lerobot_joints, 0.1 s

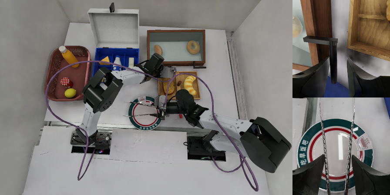R joints 46 76 21 27 -38 -22, 154 -11 93, 3 93 -38, 100 -2 4, 51. L joints -42 124 81 -5 -4 54, 429 -10 29, 55 -37 -75, -82 -6 -57, 29. Camera -26 25 839, 31 0 -95, 5 -100 2
{"right_j1.pos": 46.2, "right_j2.pos": 76.0, "right_j3.pos": 20.7, "right_j4.pos": 27.0, "right_j5.pos": -38.1, "right_j6.pos": -21.7, "right_grip.pos": 59, "left_j1.pos": -42.3, "left_j2.pos": 123.8, "left_j3.pos": 80.7, "left_j4.pos": -4.7, "left_j5.pos": -4.2, "left_j6.pos": 53.6, "left_grip.pos": 34}

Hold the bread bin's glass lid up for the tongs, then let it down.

{"right_j1.pos": 46.5, "right_j2.pos": 82.3, "right_j3.pos": 15.4, "right_j4.pos": 39.4, "right_j5.pos": -37.5, "right_j6.pos": -20.9, "right_grip.pos": 56, "left_j1.pos": -42.7, "left_j2.pos": 118.1, "left_j3.pos": 77.7, "left_j4.pos": -7.2, "left_j5.pos": -3.1, "left_j6.pos": 53.4, "left_grip.pos": 34}
